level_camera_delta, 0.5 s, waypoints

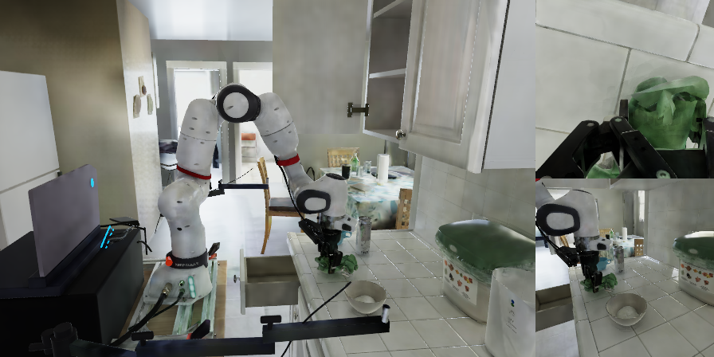R 217 601 1099, -3 100 6, -32 -7 95, 49. Camera 646, 0 24 97, 100 0 0

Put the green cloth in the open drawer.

R502501500500499500501
